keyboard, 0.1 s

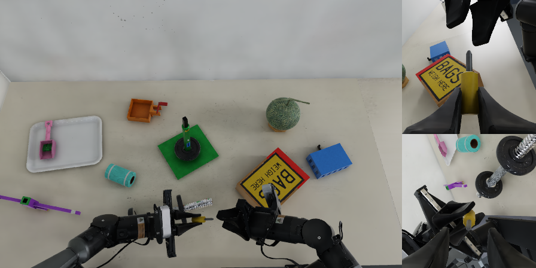R 62 787 140, -84 49 21, 38 83 -40, 35. L -13 826 146, 94 28 17, 8 28 -96, 14. Camera 1046, 0 90 43, 100 0 0

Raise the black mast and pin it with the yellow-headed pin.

R> s1 L> x14
